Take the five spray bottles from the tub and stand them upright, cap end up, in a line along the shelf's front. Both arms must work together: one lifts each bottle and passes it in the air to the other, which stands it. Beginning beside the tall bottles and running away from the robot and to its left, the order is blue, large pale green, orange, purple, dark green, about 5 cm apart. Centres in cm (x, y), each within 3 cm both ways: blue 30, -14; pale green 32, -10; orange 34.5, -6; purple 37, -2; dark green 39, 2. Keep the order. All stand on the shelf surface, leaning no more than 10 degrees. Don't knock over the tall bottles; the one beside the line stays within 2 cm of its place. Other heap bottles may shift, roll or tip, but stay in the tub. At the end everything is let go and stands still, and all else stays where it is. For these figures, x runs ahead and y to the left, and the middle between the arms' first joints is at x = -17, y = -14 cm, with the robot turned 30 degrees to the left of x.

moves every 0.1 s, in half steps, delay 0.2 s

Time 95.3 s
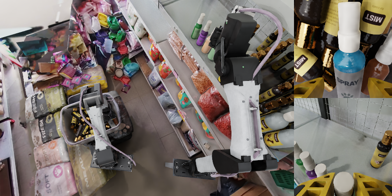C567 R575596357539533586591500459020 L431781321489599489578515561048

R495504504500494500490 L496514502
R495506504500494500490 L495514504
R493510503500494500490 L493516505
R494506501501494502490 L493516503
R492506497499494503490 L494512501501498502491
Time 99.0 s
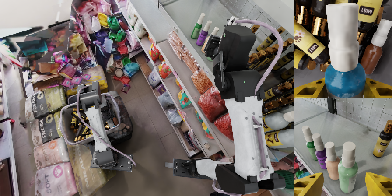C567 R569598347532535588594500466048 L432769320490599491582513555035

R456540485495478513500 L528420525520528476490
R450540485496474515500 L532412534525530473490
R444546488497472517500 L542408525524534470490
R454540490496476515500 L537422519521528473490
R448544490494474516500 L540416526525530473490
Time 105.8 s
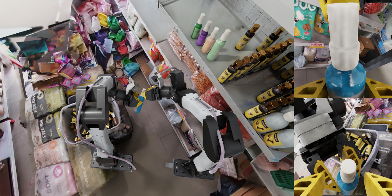C567 R500673332410541517541562567045 L496687325590541488513448416035

R489508509498504496500
R489506509500504496500
R487506510
R487508510
R492508508
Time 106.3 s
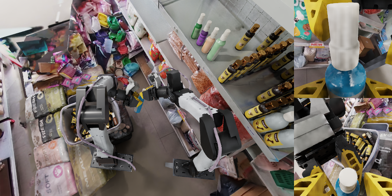C567 R497674332411542517542563566045 L496687325590541488513448416035

R497506508
R499502507
R499502507
R499502507
R499502507
R500502504
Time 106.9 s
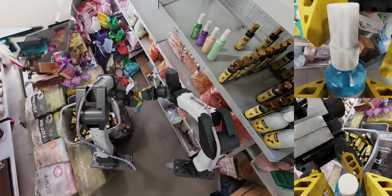C567 R496675333411542517542562566045 L496687325590542488513448416035

hold
hold
hold
hold
hold
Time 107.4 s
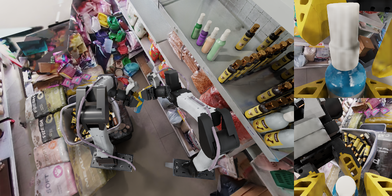C567 R496676334412543518544561566045 L496687325590542488513447416035

R500500500501500502460
R500500500501500502460
R501502497498500501481
R499500494498498501482
R499502494498498501482
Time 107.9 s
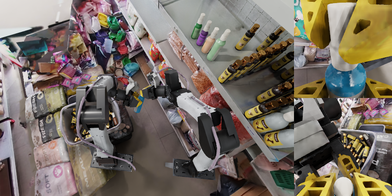C567 R496675334412543519544561566019 L496687325590542488513448416035

R500500496498498501482
R499500494 L499500498498500501528
R500500496 L499500498498500501528
R500500496 L499500498498500501523
R500500496
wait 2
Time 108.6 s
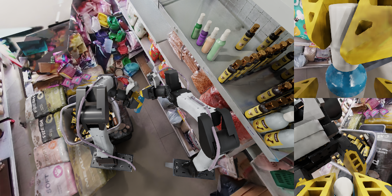C567 R496675334412543519544561566019 L496687325590542488514448416062

L489496500
L477490503
R506490499 L462484513
R513480499 L444482522512500503500
R525456502507510495490 L433482526513498510500
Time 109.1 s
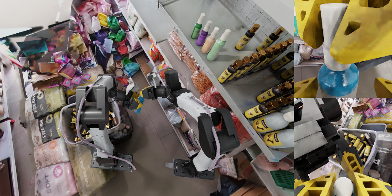C567 R496676333412543518544562565019 L495685323590541486513443419062

R534430507514522492490 L426484522510498517500
R548402514520532487490 L433484517507498521500
R558398513519540483490 L438484514507498521500
R555426515512538484490 L450486511506500519500
R557430521512542484490 L456486513505500517500
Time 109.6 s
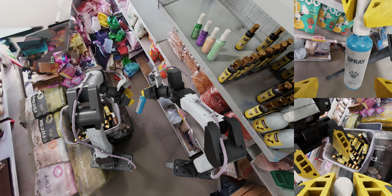C567 R499668331415547524551560562019 L484680326588547489519444419062

R562426521512544482490 L459486512505498517500
R558420522515542485490 L461488511505498515500
R560402526521542484490 L465486509502496514500
R563398524521544484490 L465488509500496515500
R561404523520542485490 L469490509501496513500
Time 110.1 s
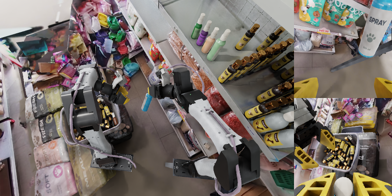C567 R507657330427556540568552552019 L478677327583554489524447419062

R563400523521544484490 L471490508501496513500
R565400519521544482490 L474490510501496513500
R563406518520542485490 L474490510500494511500
R563398518521544484490 L475490509500494511500
R565396513521544484490 L475492509500494509500
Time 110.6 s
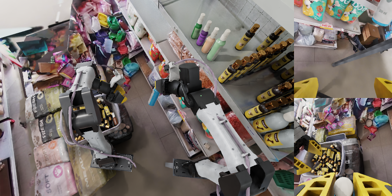C567 R517644332444561556583541538019 L475675327580559489528448420062

R559402511521542484490 L477492508500496509500
R563396509521542484490 L480492509501496508500
R569394507521544484490 L480494509501496508500
R565400508521542484490 L480494509503496507500
R567400508521544484490 L482494508502496505500
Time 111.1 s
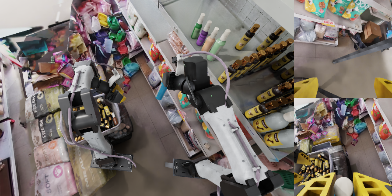C567 R525631332463563568593530523019 L473674327577562489532447421062

R570402506521546482490 L482492508502498505500
R565414508519544483490 L483492510502498505500
R568418511516546482490 L483494510504498505500
R572420510515548480490 L483496510
R568422511517544484490 L484496507
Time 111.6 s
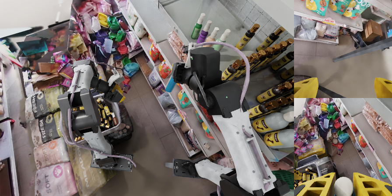C567 R534615332484560578598519506019 L472674327576564489533448421062

R574418509519544483490 L484496507
R581416506518546481490 L484496509
R578424507516544482490 L484496509
R585426510518546481490 L488498507
R594430511518548481490 L493500503
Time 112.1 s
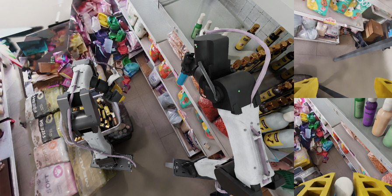C567 R543602333506558581599509486019 L471673328576564490534448421062

R591438508516544482490
R598452509513536485490
R596462510512528488490
R589470509509522490490
R568480511509514491490
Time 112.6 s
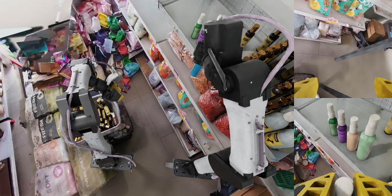C567 R556594336526552581595502468019 L470673328575565491535449421062

R551488512508508492490
R543500507504504494490
R538496496502504495490
R533486490507504495490
R529482487509504496490
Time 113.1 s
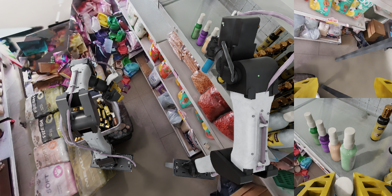C567 R566595340532551580593500463019 L470673328575565491534450421062

R530484489507506495490
R532486488507506495490
R533486490507506495490
R527486488507506495490
R522480486507506497490
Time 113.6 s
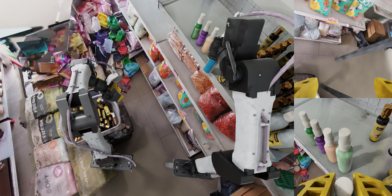C567 R569596341531551580593500464019 L470673328575565491534450421062

R519478483507506497490
R521478484509508496490
R520478485509508496490
R521478482507508495490
R520480485507506495490
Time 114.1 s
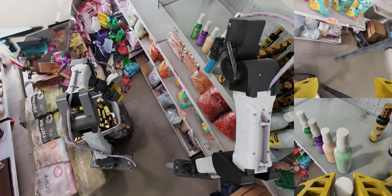C567 R570597342531551580593500464019 L470673328575565491534450421062

R515484489505506496490
R510490493503506497490
R506498499
hold
hold
